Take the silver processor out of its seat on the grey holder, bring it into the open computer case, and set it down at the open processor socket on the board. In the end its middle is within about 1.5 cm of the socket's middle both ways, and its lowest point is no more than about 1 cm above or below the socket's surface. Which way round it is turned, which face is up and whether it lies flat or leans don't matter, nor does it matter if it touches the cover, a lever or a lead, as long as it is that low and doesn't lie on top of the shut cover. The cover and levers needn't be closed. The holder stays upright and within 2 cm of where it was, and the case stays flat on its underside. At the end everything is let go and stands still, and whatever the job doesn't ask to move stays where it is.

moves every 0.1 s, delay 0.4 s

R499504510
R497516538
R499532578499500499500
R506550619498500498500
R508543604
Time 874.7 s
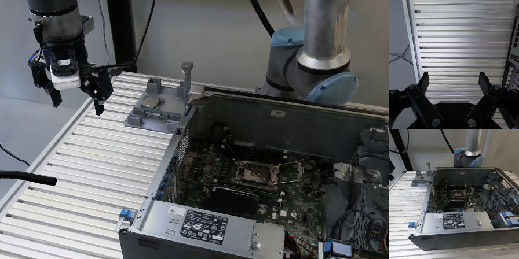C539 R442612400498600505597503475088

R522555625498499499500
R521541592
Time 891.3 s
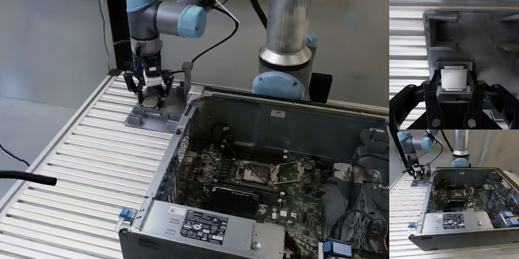C539 R468659473500600500597500476055

hold
R499498501
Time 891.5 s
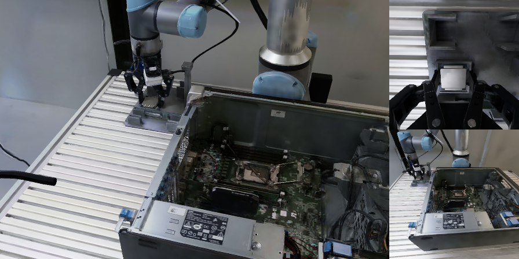C539 R468659473500600500597500476055

R499497501
R499497500500500500489
R499498500500500500489
R500498500500500500463
R500499500500500500463
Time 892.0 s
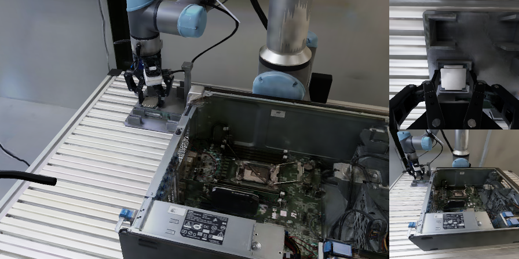C539 R468659473500600500597500476055

R500499500500500500470
R500499500500500500473
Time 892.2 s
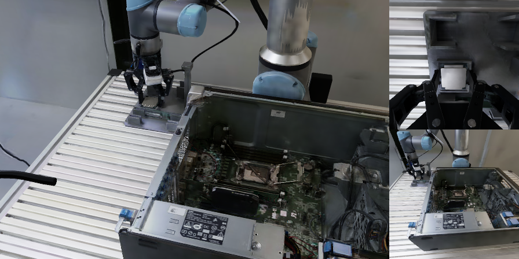C539 R468658473500600500597500476055

R500500500500500500473
R500500500500500500473
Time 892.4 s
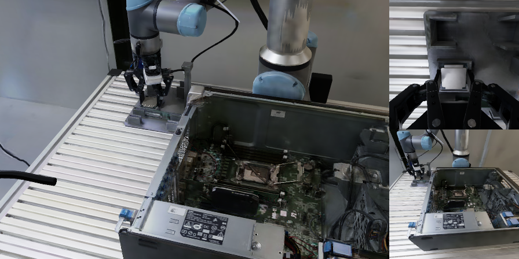C539 R468658473500600500597500476047

hold
hold
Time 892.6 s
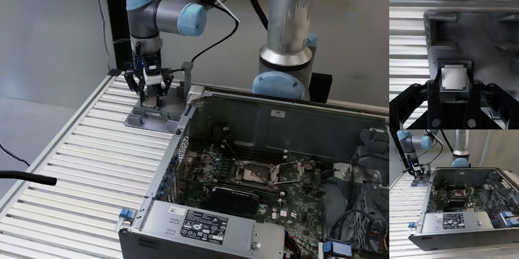C539 R468658473500600500597500476045

R500500500500500500514
R500500500500500500506
R500500500500500500506
R500500500500500500506
R500500500500500500505
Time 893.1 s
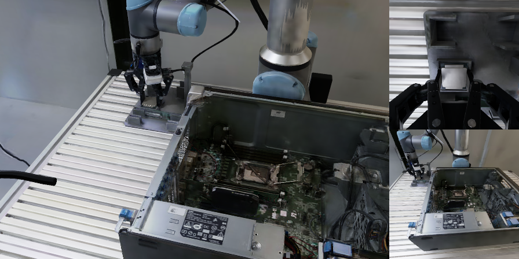C539 R468658473500600500597500476045

R500500501
R500500500
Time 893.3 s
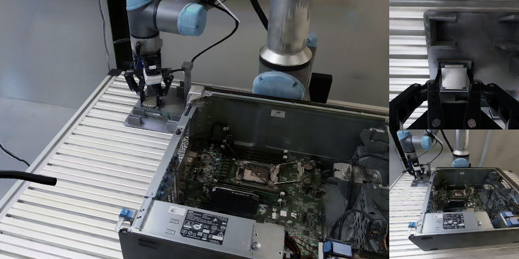C539 R468658473500600500597500476045

R500500500
R500500500
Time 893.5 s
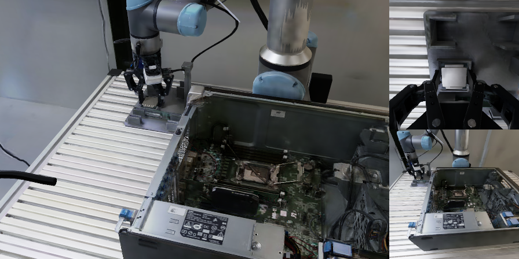C539 R468658473500600500597500476052

R500500500
hold
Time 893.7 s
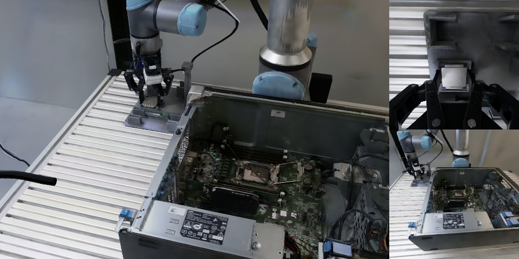C539 R468658473500600500597500476051

hold
hold
hold
R500501500
R500501500
R500502500
R500502500
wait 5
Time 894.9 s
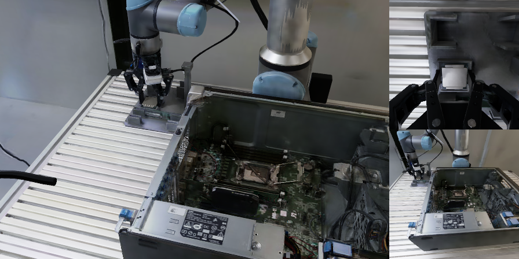C539 R468658473500600500597500476051

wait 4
R500501500
R500501500500500500467
R500501500500500500467
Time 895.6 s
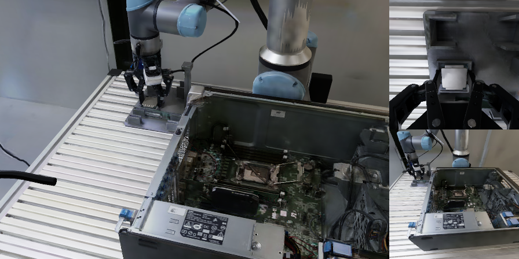C539 R468659473500600500597500476051

R500500500500500500467
hold
R500500500500500500473
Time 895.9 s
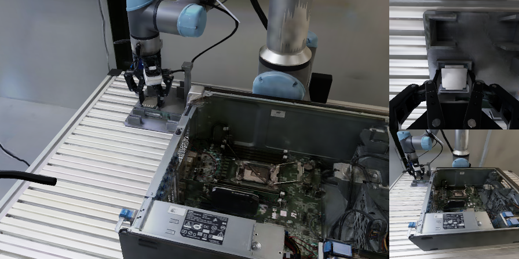C539 R468659473500600500597500476051

R500500500500500500473
R500500500500500500473
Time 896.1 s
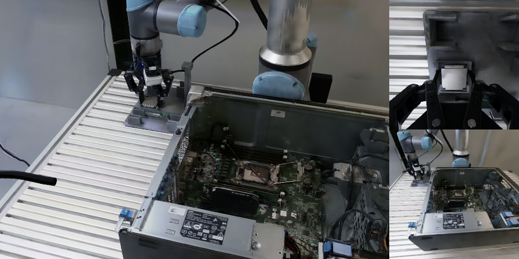C539 R468659473500600500597500476048

hold
hold
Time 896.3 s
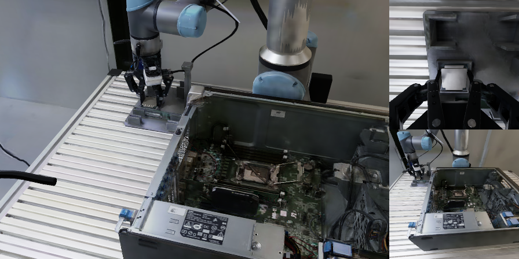C539 R468659473500600500597500476045

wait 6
R500494500
R500488500
R499470499
R498454498
R497439487
R497429476
R501428460
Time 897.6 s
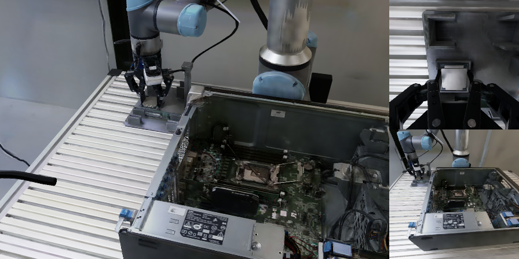C539 R468658473500600500597500476045

R506429447
R515434438
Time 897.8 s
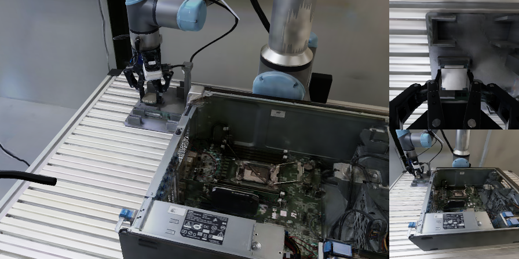C539 R468653473500600500597500476045

R514451450
R520454448
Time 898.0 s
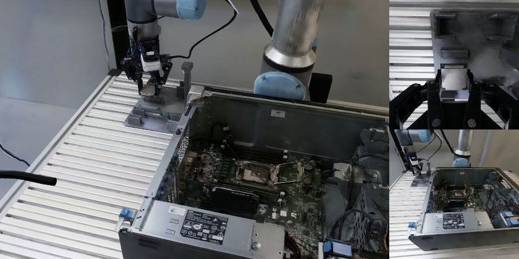C539 R468645470500600500597500476045

R527455448
R535452444
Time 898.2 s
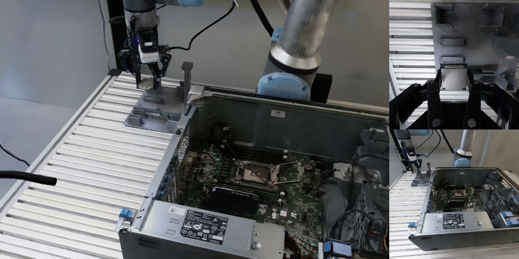C539 R468639466500600500597500476045

R543450442
R549449441
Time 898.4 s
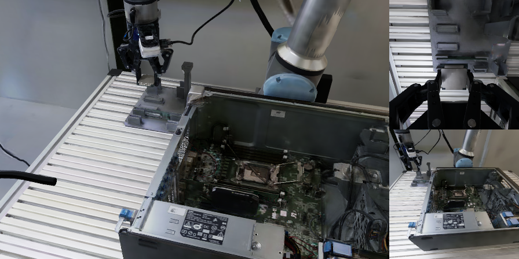C539 R470630458500600500597500476045

R539460455
R542460457
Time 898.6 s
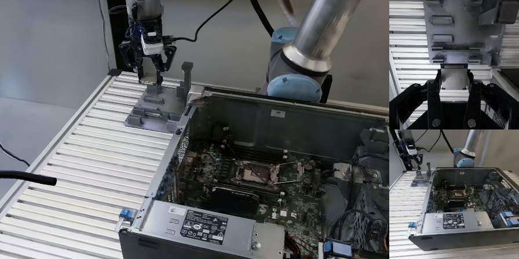C539 R473625451500600500597500476045

R545459457
R551456454
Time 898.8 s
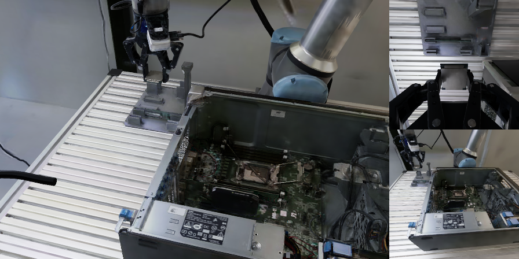C539 R478619444500600500597500476045

R557452452
R561450451500501501490
